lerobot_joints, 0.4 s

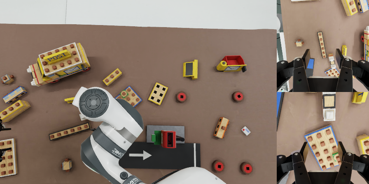R joints 37 32 12 -81 -4 117 -60, 489 126 130, 0 7 -100, 94 34 2, 61. L joints 4 -31 -6 -132 -3 101 -94, 389 409 293, -1 0 -100, 99 12 -1, 57. Camera 450 10 878, 15 -2 -99, 0 -100 2
{"right_j1.pos": 36.7, "right_j2.pos": 31.8, "right_j3.pos": 11.7, "right_j4.pos": -81.3, "right_j5.pos": -4.1, "right_j6.pos": 116.5, "right_j7.pos": -60.3, "right_grip.pos": 69, "left_j1.pos": 3.9, "left_j2.pos": -31.4, "left_j3.pos": -5.7, "left_j4.pos": -131.7, "left_j5.pos": -3.3, "left_j6.pos": 100.7, "left_j7.pos": -94.2, "left_grip.pos": 65}

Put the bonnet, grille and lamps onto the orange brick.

{"right_j1.pos": 43.4, "right_j2.pos": 45.1, "right_j3.pos": 10.5, "right_j4.pos": -61.3, "right_j5.pos": -8.2, "right_j6.pos": 107.2, "right_j7.pos": -56.7, "right_grip.pos": 69, "left_j1.pos": 3.9, "left_j2.pos": -31.4, "left_j3.pos": -5.7, "left_j4.pos": -131.7, "left_j5.pos": -3.3, "left_j6.pos": 100.7, "left_j7.pos": -94.2, "left_grip.pos": 65}
